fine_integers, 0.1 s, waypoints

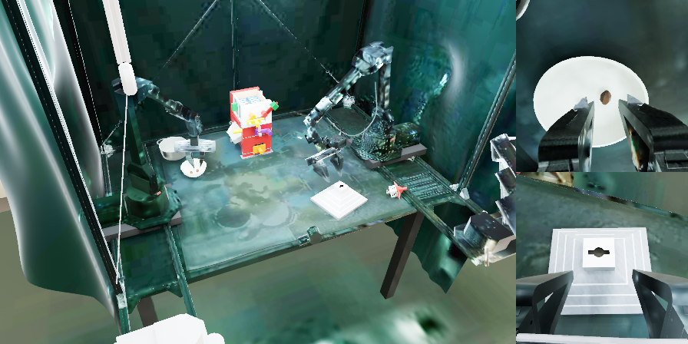R -157 -163 95, -68 -20 -71, -28 96 0, 55. L 162 255 38, 0 0 -100, -32 -95 0, 23. Camera -1021 484 936, 73 -30 -62, -38 -93 0
-15664,-16287,9475,3310,-23415,1431,5452,16215,25517,3796,-30966,5138,8,2251

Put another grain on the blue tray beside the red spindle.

-15660,-16231,9492,3199,-23394,1379,5506,16225,25557,2403,-30937,5268,-10,2190
